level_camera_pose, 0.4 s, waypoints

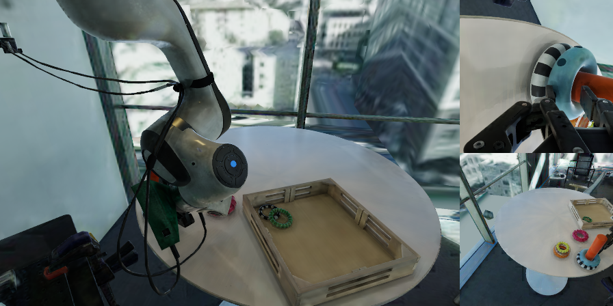R -170 437 526, -50 68 54, -45 -74 50, 33. Camera 495, -1 48 88, 100 1 0
R457609381450568554455426550033

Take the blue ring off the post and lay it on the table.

R458611382451570553453428552033
